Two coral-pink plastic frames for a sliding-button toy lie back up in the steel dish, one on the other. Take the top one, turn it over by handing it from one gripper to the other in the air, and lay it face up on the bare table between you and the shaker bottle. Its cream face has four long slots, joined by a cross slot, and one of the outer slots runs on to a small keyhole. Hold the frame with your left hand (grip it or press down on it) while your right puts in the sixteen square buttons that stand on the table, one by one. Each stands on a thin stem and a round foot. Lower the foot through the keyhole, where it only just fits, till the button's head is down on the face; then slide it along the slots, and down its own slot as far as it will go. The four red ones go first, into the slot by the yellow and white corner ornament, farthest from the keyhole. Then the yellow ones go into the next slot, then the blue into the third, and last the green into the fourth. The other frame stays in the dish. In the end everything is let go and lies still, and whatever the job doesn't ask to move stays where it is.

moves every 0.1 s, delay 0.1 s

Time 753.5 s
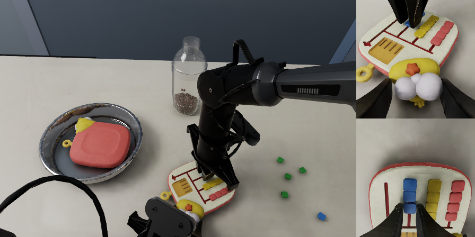C547 R522621319498600495544497410013 L512624297544553572586499449053

R504502501
R500501500
R499501501500501500514
R499501501500501500510
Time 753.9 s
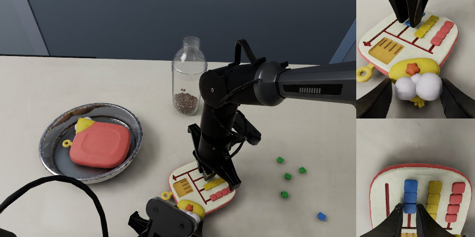C547 R522621319498600495544497411014 L512624297544553572586499448053

R499496501500501500507
R499491501
R507492503501499500500
R514493505502497500500
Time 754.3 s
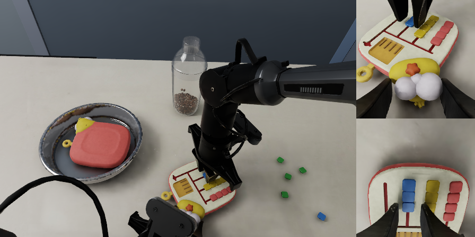C547 R523620319498600495544496411022 L512624297544553572586499448053

R526496506502494500504
R534499504502491499500
R539500503502490500505
R541501503503490500500
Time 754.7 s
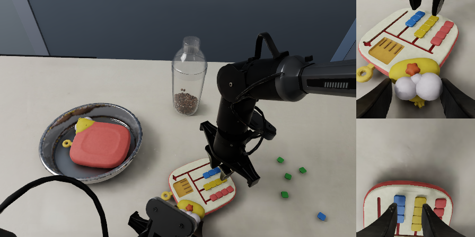C547 R533618319499600495551496414027 L512624297544553572586499448053

R528501503503493501500
R528501501503494500500
R531502500503494500500
R529502500502495500500
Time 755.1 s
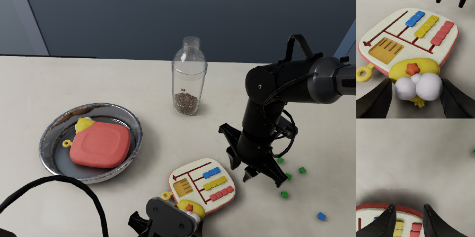C547 R544618319499600496557497418028 L512625297544553572586499448053

R531503498502494500500
R534503495503494501500
R533503494503494501500
R534502492503494500500
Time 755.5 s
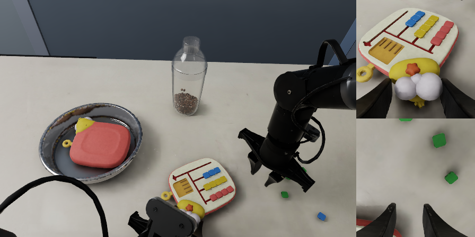C547 R556619316499600497562498421028 L512625297544553572586499448053

R535502490503494500500
R537503488503494500500
R536503484502494500500
R536503481502494500500
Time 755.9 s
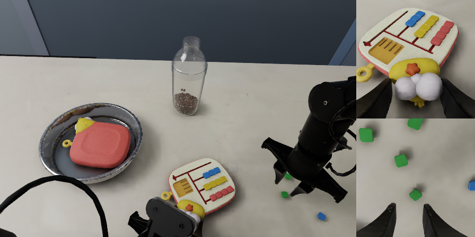C547 R567619311499600497566498425028 L512625297544553572586499448053

R533503481503494500500
R525503487503495500500
R519502489503496500500
R516502490503497500500
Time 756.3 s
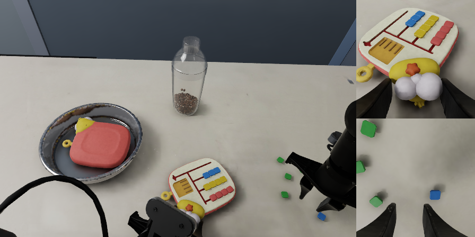C547 R577620303499600498570499428028 L512625297544553572586499448053

R514502490502497500500
R512502492502497499500
R510501494502498499500
R507501497
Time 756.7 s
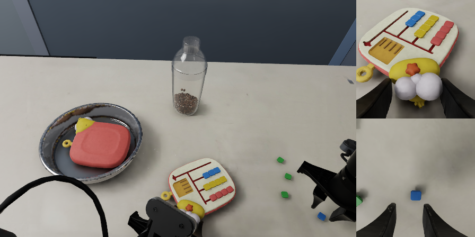C547 R582620299500600498572499430028 L512625297544553572586499448053

R504504501
R502507503
R501509504
R501511504
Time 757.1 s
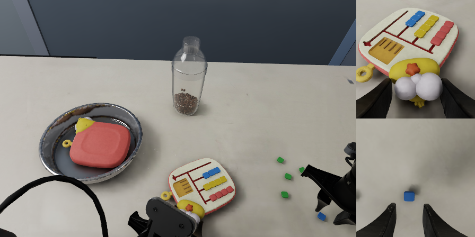C547 R583621298500600500572500430028 L512625297544553572586499448053

R500510503
R500508502
R500506502
R500505502
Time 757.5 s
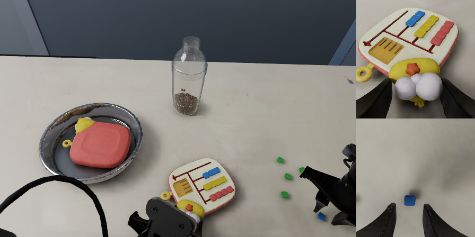C547 R583622298500600500572500430028 L512625297544553572586499448053

R500504502
R500504502
R500503501
R500502501
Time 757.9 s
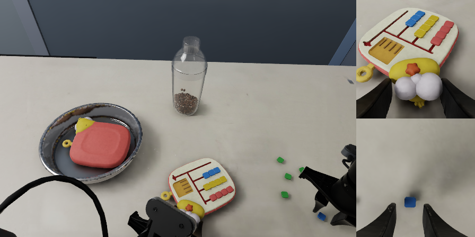C547 R583623299500600500572500431028 L512625297544553572586499448053

hold
hold
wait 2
R500505500
R500509500
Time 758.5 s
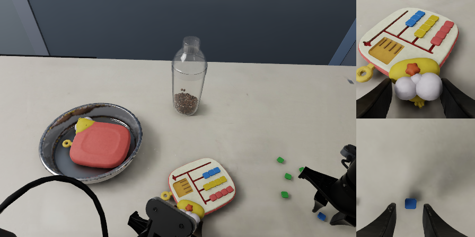C547 R583624299500600500572500431028 L512625297544553572586499448053

R500508500
R500504500
hold
hold
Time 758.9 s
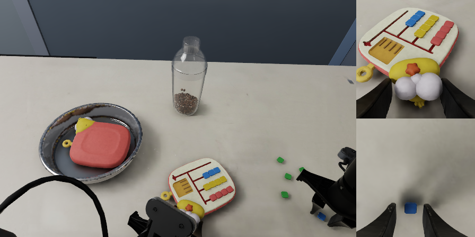C547 R583626299500600500573500431028 L512625297544553572586499448053

R500500500500500500472
R500500500500500500472
R500500500500500500486
R500500500500500500488
